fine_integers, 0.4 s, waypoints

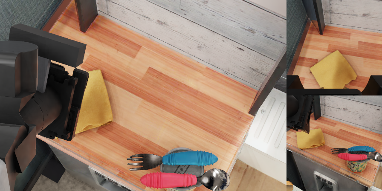R 305 104 81, 64 9 -76, 15 -99 1, 41. Camera 155 -120 754, 32 17 -93, 48 -88 0
30542,10426,8082,-28973,-2278,-10706,4131

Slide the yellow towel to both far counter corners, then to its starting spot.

35188,11509,3613,-28435,-2471,-11453,4214
